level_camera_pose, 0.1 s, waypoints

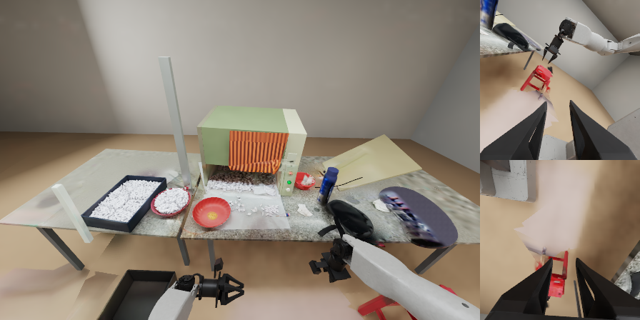R 401 806 361, -1 100 -1, -12 1 99, 39. L 17 760 291, 100 1 -2, -1 -58 -82, 37. Base. Camera 912, 1 53 85, 100 -2 0
R600701340499600499488501599039 L504690323600501498499442418037 B500500500

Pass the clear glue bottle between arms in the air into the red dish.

R600702340499600499489501599039 B515504500
